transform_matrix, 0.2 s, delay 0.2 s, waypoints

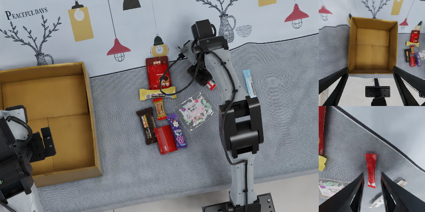R 431 -215 22, 1 0 -100, 54 -84 0, 39. L 277 285 299, 46 2 -89, 3 -100 -1, 98. Camera 32 3 1419, 23 -4 -97, -19 -98 0
right matrix: 0.842 0.539 0.005 0.431 0.539 -0.842 0.003 -0.215 0.006 0.000 -1.000 0.022; gripper: 0.039
left matrix: 0.886 0.027 0.462 0.277 0.018 -1.000 0.025 0.285 0.463 -0.014 -0.886 0.299; gripper: 0.098

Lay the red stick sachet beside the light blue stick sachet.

right matrix: 0.841 0.541 -0.004 0.428 0.541 -0.841 -0.002 -0.216 -0.004 -0.001 -1.000 0.009
left matrix: 0.886 0.027 0.463 0.277 0.018 -1.000 0.024 0.285 0.463 -0.013 -0.886 0.300
